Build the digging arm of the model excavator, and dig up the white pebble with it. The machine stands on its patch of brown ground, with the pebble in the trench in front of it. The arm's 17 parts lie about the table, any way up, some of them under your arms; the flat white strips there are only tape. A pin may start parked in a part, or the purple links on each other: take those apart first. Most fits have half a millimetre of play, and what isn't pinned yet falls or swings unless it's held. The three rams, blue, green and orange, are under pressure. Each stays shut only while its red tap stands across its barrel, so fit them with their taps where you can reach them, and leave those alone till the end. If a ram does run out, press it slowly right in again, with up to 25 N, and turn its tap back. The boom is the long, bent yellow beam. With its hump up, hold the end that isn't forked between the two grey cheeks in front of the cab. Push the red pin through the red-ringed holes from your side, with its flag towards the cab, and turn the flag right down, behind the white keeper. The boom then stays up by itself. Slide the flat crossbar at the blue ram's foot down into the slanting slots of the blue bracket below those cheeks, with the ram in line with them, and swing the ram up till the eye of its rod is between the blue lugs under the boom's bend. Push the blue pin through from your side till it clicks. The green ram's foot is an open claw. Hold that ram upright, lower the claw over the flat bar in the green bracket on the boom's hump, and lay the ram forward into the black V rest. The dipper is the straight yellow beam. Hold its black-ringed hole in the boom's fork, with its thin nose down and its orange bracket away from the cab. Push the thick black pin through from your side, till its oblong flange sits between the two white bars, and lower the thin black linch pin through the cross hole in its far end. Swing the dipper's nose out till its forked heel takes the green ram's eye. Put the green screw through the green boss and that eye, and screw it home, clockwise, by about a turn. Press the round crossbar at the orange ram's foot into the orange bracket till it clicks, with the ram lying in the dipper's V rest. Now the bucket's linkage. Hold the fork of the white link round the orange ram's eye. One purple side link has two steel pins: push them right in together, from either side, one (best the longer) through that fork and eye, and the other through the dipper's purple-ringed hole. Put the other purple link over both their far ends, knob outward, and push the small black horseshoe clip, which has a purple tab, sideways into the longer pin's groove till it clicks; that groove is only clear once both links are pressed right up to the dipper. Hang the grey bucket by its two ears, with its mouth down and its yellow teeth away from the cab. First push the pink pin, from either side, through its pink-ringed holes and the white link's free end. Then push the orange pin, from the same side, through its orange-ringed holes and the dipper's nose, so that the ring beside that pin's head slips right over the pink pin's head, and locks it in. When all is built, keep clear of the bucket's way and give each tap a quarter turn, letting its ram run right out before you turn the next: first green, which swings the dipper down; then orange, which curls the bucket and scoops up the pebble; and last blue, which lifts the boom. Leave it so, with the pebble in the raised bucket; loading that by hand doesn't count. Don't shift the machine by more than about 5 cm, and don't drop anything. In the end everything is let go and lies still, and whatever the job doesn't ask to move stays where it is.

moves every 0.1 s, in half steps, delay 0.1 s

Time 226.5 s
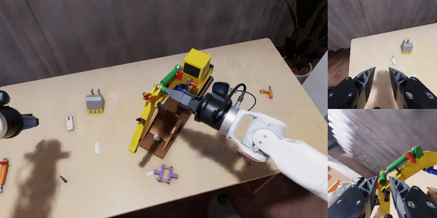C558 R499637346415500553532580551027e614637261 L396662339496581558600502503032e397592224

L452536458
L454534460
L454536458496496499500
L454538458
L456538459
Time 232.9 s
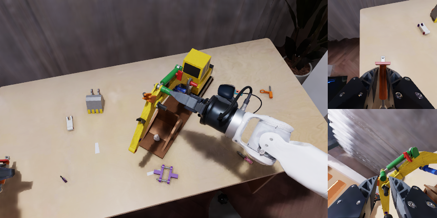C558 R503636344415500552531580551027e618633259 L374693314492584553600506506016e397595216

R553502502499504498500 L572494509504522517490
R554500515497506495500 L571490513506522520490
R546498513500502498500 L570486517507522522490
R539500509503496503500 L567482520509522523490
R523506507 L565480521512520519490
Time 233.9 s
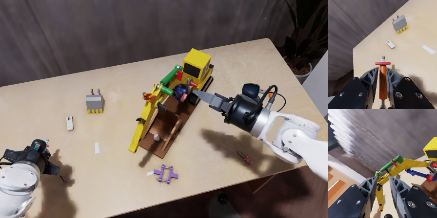C558 R517637345415500552531580551027e627623255 L404682326481567572586546480016e397595216

L560470524515512514490
L562468525516510512490
L560466522518510510490e503520513
L561466521518510510490e503522513
L557466520516506510490
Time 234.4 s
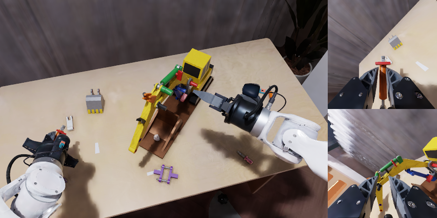C558 R517637345415500553531580551027e627623255 L418672333480552583578560481016e397598220

L561462521518508510490
L561458521520508509490
L562460517519506507490
L551472512513504505490
L551470510516504504490
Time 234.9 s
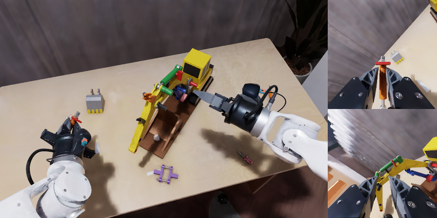C558 R517637345415500553531580551027e627623255 L431661338480534592571570489016e399602226

L555460511519504505490
L563458511521504505490
L542474506514502503490
L543474502512502501490e511526515
L549458503520500503490e515534522
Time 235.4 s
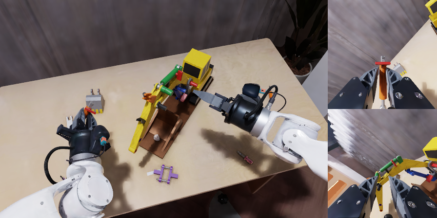C558 R517637345415500553531580551027e627623255 L442651341480518596567574500016e401607232

L563454505522500503490
L543472502514500501490
L542470498516500500490
L548456497522496501490
L558456497522496501490
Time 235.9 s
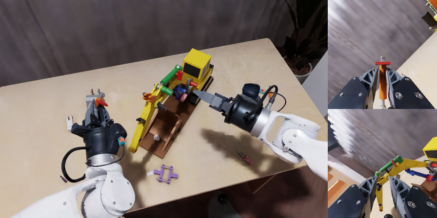C558 R517637345415500553531580551027e627623255 L453641341477500597565575515016e405615238

L556456491524490502490e544568523
L555458486525488500490e556582517
L542476487517490496490
L539478483518486500490
L547472476522478503490
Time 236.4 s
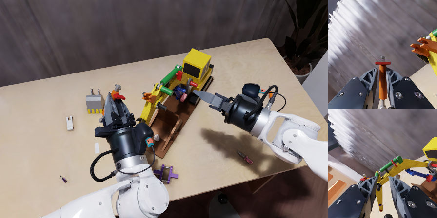C558 R517637345415500553531580551027e627623255 L465629338468479592561570537016e417630244

L554492472518472502490e624624461
L546510472512470501490
L529520482504480501490
L521518489501484502490
L519518490499484506490
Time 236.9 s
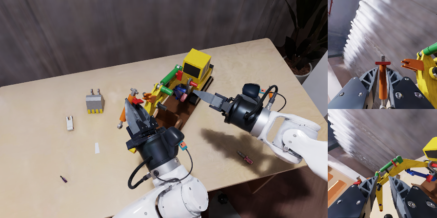C558 R517637345415500553531580551027e627623255 L476627332451464579546566559016e442652238

L522522493497486503490
L515514495500490502490
L511514498500494502490
L508514502e531512481
L507514504498498500490e534512477
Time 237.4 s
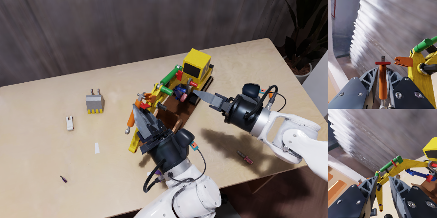C558 R517637345415500553531580551027e627623255 L480630331446462575540568562016e453656235

L505518505496496499490
L507514506
L505510503
L504504501e522506485
Le520506484
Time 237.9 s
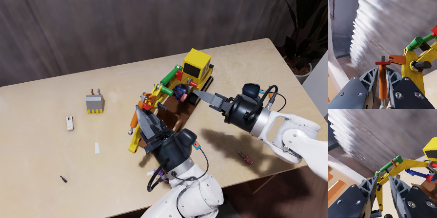C558 R517637345415500553531580551027e627623255 L481633332445463575538568562016e457658233

L500506500
hold
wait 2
L501502502
L500504502
L499506504
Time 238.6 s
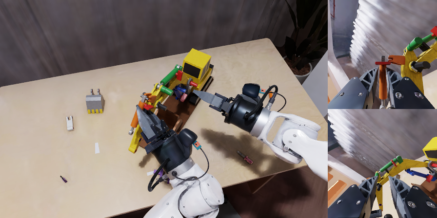C558 R517637345415500553531580551027e627623255 L481634332445463575539568562016e460658231

L501506504500502498490e522506478
L501504504e529508474
L498512501
L499508504
L503506503
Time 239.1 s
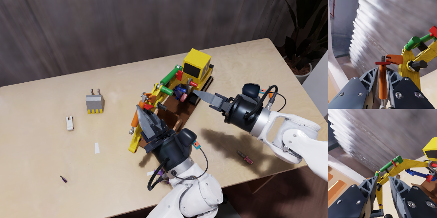C558 R517637345415500553531580551027e627623255 L482635333445464575540568562016e463659228

L503504503e525504481
Le530504478
L498510501
L500506502
L501504502
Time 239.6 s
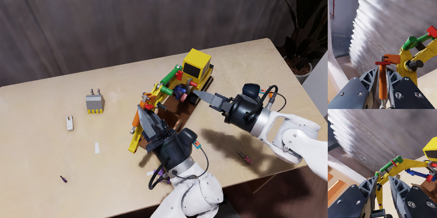C558 R517637345415500553531580551027e627623255 L482636334445464575540568562016e467660225

L501504502e519502490
L503504503e522502487
L501510502
L501508502
L503508505
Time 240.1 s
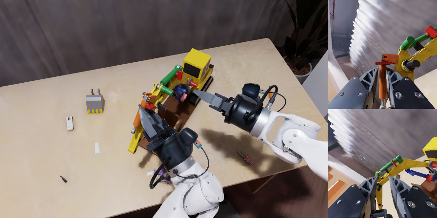C558 R517637345415500553531580551027e627623255 L483637335445463575540568562016e470660224

L503506505
L501504502e516500493
L501504502e518500492
L501506502
L501506502
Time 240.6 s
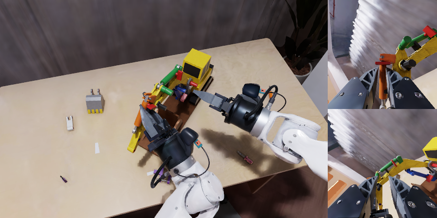C558 R517637345415500553531580551027e627623255 L483638335445463575539568562016e473660224

L503508503
L503510505
Re500500500 L503508505e494500507
L505510505
L505510503
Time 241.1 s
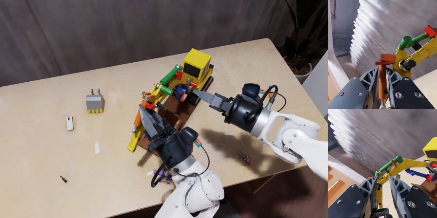C558 R517637345415500553531580551027e627623255 L483638336444463574539567563016e473660224

L505510503
L505510503
L505510503
L505510503
L505510503
L505510503
L505510503
L505510503496502499514
L505510503496502499507
L505508503
L504504501
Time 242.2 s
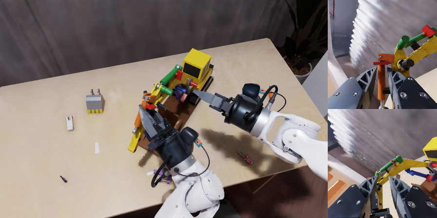C558 R517637345415500553531580551027e627623255 L483639336445463575539568562023e473660225

L502504500
L502504500
Re500500500 L502504500e493500504
L509506488
Re500500500 L509506488e497500497
L510506482502500500500
Re500500500 L507504487e496500501
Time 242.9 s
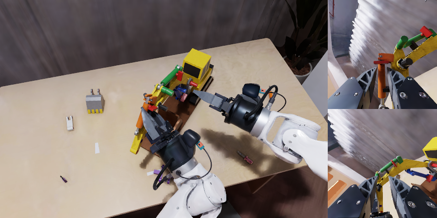C558 R517637345415500553531580551027e627623255 L484639334445464575539568562023e472660224

L510504486
Re500500500 L504498491e495500503
L505500489
L502498490
Re500500500 L501498494e497500505
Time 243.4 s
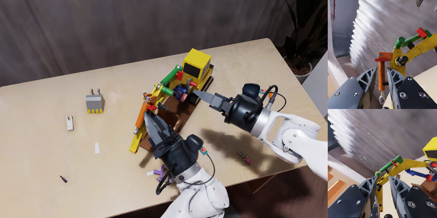C558 R517637345415500553531580551027e627623255 L486641332445463575539568562023e471660224

L502498492
L507498489
Re500500500 L504500491e497500503
L504500491
Re500500500 L501498494e494500509
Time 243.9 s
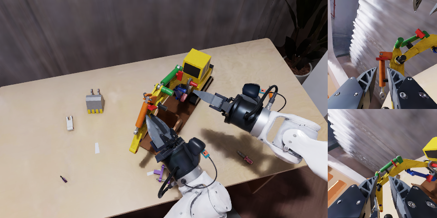C558 R517637345415500553531580551027e627623255 L487641330445463575539568562023e470660224

L504500493
L507500489
L504502493
L501500496
hold
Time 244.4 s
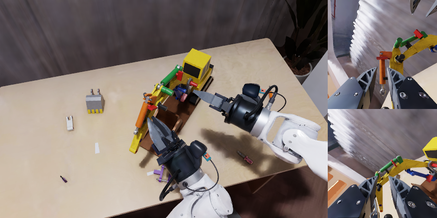C558 R517637345415500553531580551027e627623255 L488642329445463575539568562023e469660224

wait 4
R494510492504498493500 L481484492501500496500
R490520483505494487500 L463470483498504491500
R486530474508488481500 L449468480495506488500
R485536470512486476500 L443466478495506488500e452498458
R484542465512486474500 L441466480495508486500e455496455
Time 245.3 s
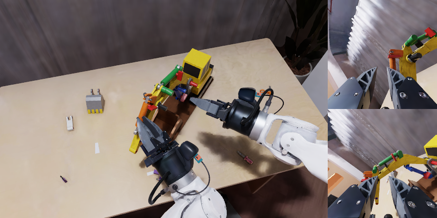C558 R515642341412507548537573557027e627621256 L481636325445468578545567559023e462660219

R484546461513486472500 L439468479495508485500
R489548460513484472500 L437472481494508480500
R493548459515484473500 L436476485491510477500
R497548462515484471500 L433480488489510475500
R501548461513484470500 L432486490490512473500
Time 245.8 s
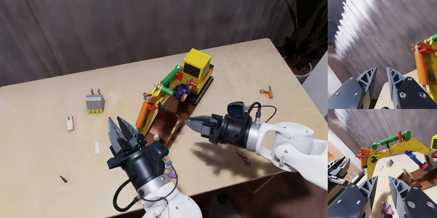C558 R513655332411525538545554571027e629618257 L466630321449484584562561549023e450657208

R504546464513484472500 L433496497489512469500e475482451
R506548465513484472500 L434504501489510467500e486486454
R510546467515484471500 L433516505489506467500
R512546468515484471500 L436522510489506467500
R514546466515484473500 L440528512489504469500
